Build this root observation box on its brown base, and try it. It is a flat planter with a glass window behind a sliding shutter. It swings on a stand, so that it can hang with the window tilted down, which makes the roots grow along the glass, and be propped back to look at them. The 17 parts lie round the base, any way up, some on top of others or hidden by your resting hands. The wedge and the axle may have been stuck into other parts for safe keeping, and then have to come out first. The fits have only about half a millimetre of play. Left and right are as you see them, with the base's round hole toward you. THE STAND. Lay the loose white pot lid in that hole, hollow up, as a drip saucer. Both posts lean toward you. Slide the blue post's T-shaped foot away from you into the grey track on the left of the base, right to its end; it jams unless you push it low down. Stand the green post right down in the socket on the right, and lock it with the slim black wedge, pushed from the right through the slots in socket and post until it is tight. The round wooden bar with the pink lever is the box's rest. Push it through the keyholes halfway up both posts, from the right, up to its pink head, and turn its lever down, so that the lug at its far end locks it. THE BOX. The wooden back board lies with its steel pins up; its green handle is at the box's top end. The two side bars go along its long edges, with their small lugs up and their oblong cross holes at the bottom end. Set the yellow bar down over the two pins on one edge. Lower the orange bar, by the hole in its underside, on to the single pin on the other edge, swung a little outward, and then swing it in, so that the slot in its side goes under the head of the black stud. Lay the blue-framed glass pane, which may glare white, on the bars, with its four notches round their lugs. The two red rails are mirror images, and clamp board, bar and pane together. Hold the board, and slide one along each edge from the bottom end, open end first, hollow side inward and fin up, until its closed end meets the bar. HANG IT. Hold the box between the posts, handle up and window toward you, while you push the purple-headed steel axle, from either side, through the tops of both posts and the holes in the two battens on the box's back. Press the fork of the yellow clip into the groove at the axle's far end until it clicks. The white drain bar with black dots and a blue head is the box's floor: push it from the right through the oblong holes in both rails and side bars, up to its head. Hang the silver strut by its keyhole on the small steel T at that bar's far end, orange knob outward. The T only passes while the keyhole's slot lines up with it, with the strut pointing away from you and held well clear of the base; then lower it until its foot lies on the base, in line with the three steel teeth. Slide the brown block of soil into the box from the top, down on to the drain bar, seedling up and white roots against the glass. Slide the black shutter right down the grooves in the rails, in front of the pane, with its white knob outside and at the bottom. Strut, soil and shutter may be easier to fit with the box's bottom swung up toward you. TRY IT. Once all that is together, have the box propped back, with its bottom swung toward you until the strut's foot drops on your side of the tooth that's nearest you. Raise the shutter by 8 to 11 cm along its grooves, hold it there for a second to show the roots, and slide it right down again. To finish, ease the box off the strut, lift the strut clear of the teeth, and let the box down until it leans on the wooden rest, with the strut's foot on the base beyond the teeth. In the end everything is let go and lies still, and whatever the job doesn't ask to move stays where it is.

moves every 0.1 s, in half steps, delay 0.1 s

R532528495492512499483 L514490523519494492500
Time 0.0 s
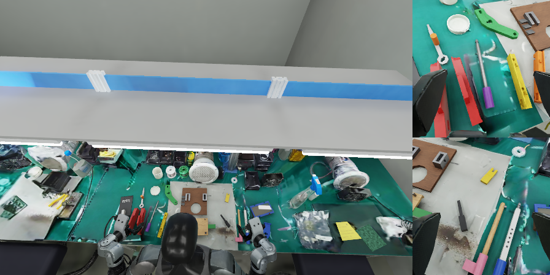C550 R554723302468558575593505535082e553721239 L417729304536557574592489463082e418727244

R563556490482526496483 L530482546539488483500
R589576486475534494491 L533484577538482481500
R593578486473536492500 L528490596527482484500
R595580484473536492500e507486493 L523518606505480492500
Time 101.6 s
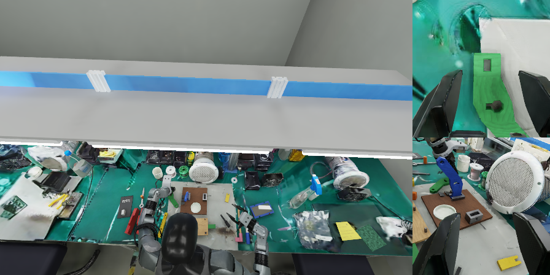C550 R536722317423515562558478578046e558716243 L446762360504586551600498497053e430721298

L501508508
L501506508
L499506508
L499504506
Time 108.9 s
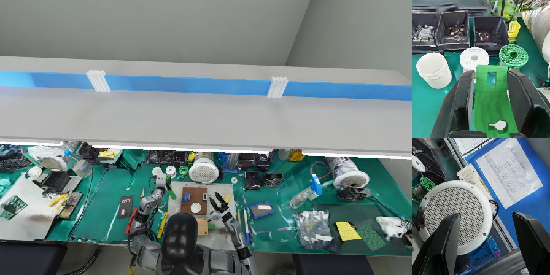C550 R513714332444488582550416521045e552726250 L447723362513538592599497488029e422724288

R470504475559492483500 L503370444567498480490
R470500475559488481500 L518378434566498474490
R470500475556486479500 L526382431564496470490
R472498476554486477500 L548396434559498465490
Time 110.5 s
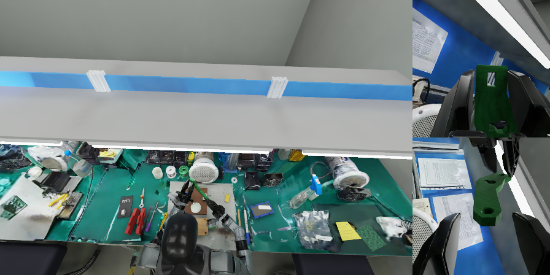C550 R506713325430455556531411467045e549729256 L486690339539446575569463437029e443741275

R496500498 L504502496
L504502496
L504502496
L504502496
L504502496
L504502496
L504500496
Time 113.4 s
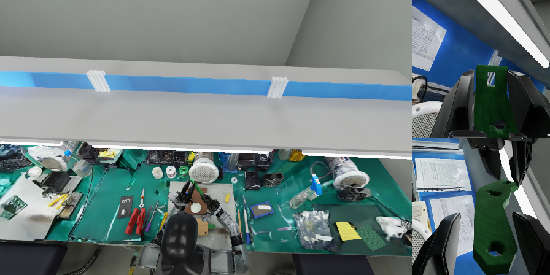C550 R499709331430456557530411467045e546732262 L487690338540447575567462437029e443741274

R495494506
R495496506
R495496506
R494494505
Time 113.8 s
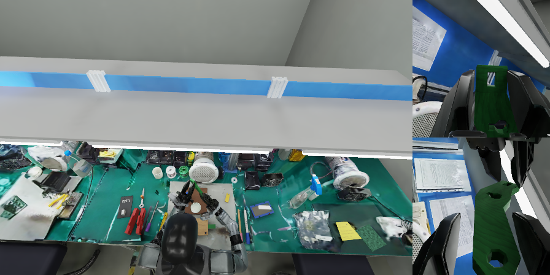C550 R498708331430456556530411467045e545732263 L487690338540447575567462437029e443741274

R496496504
R498496502
hold
hold
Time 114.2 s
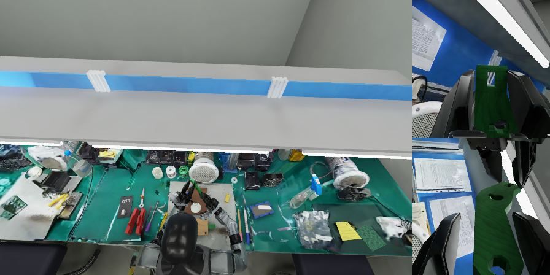C550 R497708332430456557530410467045e545732264 L487690338540447575567462437029e443741274

hold
R500498500498500502460
R500498500498500500460
R500498500500500500469
R500502500500500500474
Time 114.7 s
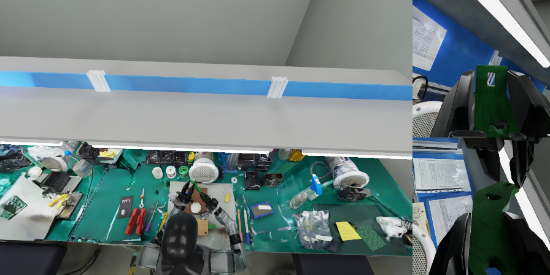C550 R497707332431455557531411467027e545732264 L486690339540447575568462437029e443741274

R502502500500500500474
R500502500500500500474
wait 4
L502498500502500500514
L504496500502500500514
L502498500500500500512
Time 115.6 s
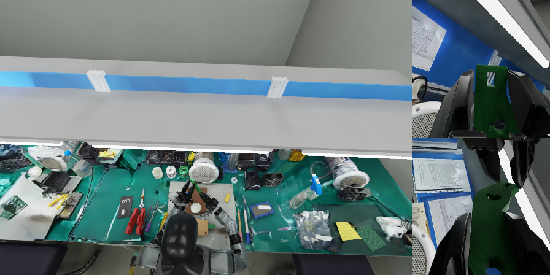C550 R497707332431455557531411467027e545732264 L487690338540446574567462436035e443741274

hold
L498500504
L498500504
L498500504
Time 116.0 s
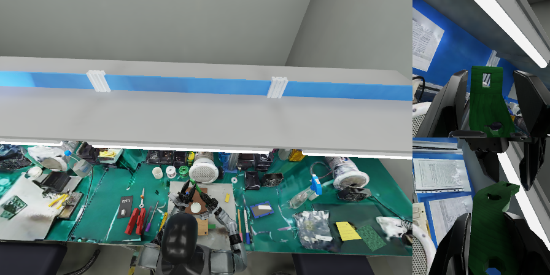C550 R497708332431455557531411467027e545732264 L487690338541446574567462436042e444741275

L496502502
L496502502
hold
L498502502
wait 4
L488514483
L479528464
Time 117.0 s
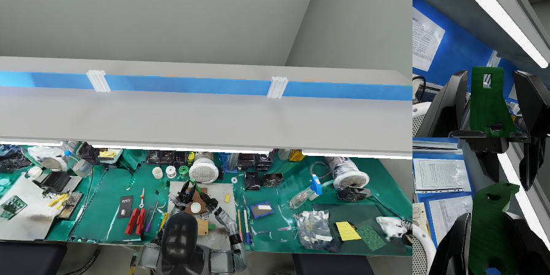C550 R497708332431455557531411467027e545732264 L487690338540447575567462436042e443741273

L473532448
L475526444
R497510514504492480490 L457536462514508519500
R492520529510482459490 L440546479522516540500
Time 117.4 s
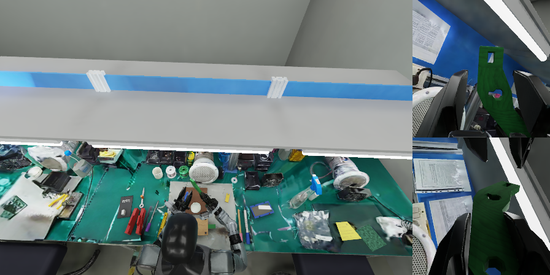C550 R497708332430456556530410467027e545731265 L482698330542448575568463437042e437741263

R489524537515478446490 L419562511513518553500
R491530537515478444490 L406572532501512552500
R495528539517478444490 L395576539489508553500e431446492
R499526540517478444490 L389578536482506552500
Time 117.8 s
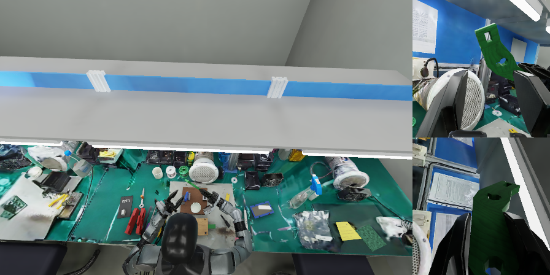C550 R495711338412476542506409460027e550723277 L470710331565462566568490427042e420733259

R503524540519482444490 L383576522474508552500
R507524540521484444490 L378574511472508553500
R511518539523484446490 L375560491468510551500
R513516539525486446490 L374550477466512549500
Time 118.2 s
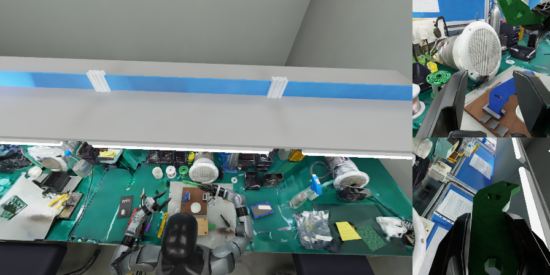C550 R494713345404503528482418446027e550711290 L451725334577497564564501423042e410721258

R517516537527490443490 L378528454464516547500
R517514535531490443490 L382508440464518543500
R517510531533492445490 L424490460478510526500
R516508527535494445490e499444510 L463478489495502508500e498486496
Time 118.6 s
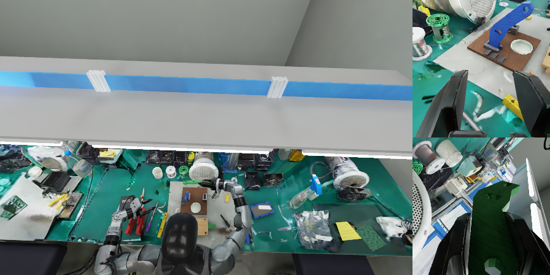C550 R495716350407530522463437432027e547700297 L432733324579535550554499416042e404708256

R514508521536496447490e508450501 L488480505e502506500
R509506515537498447490 L490488505
R500512504536496449490 L492492503
R502510502537498447490 L492490505
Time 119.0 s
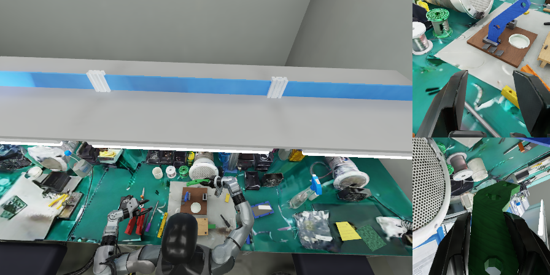C550 R498720352421555528449467421027e548693298 L429731323579537549553498415042e404706256

R502512498537498445490 L492490505
R501514494535498445490 L492490505
R503518490535496443490 L492490505
R505520488533496443490 L492490505
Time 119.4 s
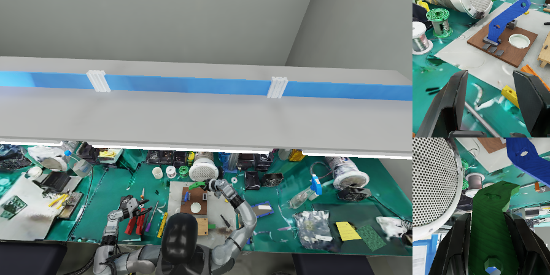C550 R497724350441572538447501415027e549689297 L429731323579537549553498415042e404706256

R509520485533496443490 L494492503
R511522485531494443490e483466510 L496496502
R511518483531490443490e475464512
R512520481527490443490
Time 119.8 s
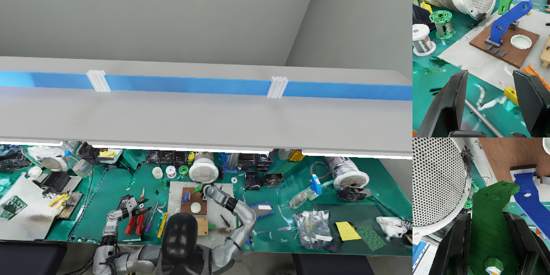C550 R498729347463580548455530416027e548685297 L429730324579536550554500416042e404706256

R520524478525490444490
R525516484527488443490
R527508488529486443490e459480518
R527506488531484443490e455478518
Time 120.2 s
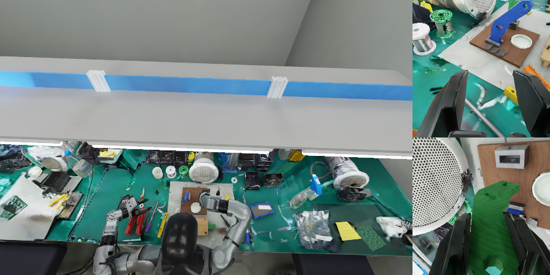C550 R500735340489580558482556419027e542682301 L428731324579537550554499416042e404706256

R524500496521492462490
R518500500511498483490
R509490511508502497490
R501488512506502499490
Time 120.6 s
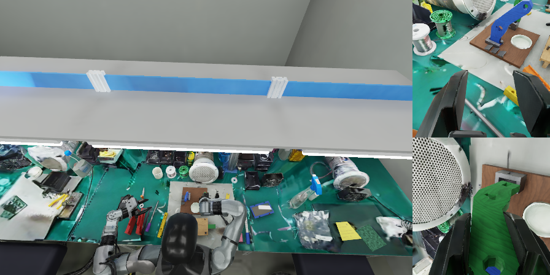C550 R503737338500576565500565424027e537680303 L428730324579536550554499416042e404706256

R499488514506504501490
R501488514506504501490
R501486514506502501490
R499488512
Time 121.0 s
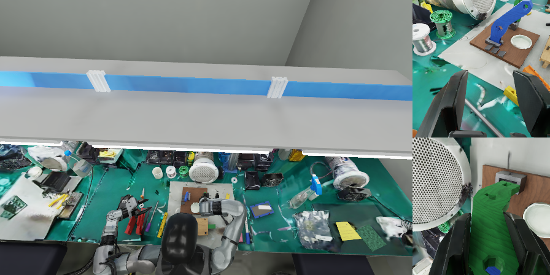C550 R503737338501576565500565424027e537680303 L428730324579536550554499416042e404706256

R499486512
R499486516506502501490
R499486516506502501490
R499484516508502501490
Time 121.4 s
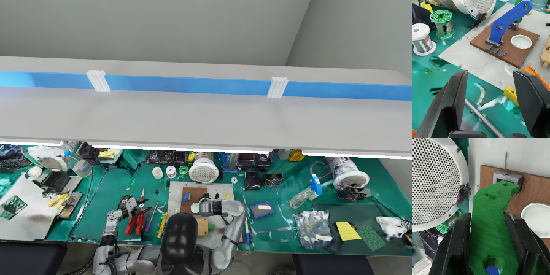C550 R503737337501577564500564423027e537680303 L428730324579536550554499416042e404706256

R498484518508502501490
R499484516508502501490
R499484516506502501490
R499484516508502501490
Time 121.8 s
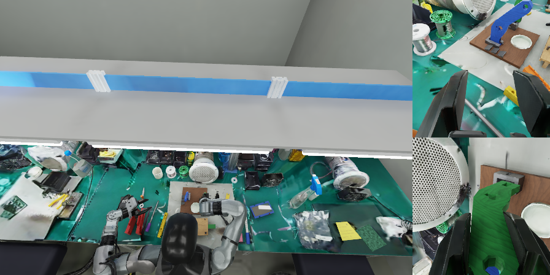C550 R503737337501577564500564423027e537680303 L428730324579536550554499416042e404706256

R499484516508502501490
R500484518508502501490
R499486514506502501490
R499486516506502501490
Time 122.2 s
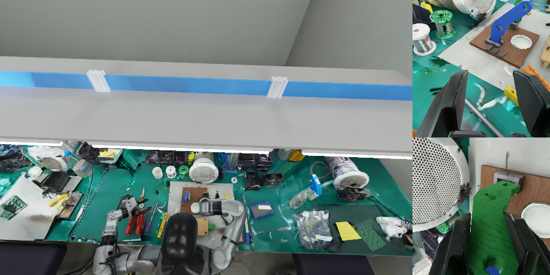C550 R503737337501577564500564423027e537680303 L428730324579536550554499416042e404706256

R499484516508502501490
R499484516508502501490
R500484518508502501490
R499484516508502501490
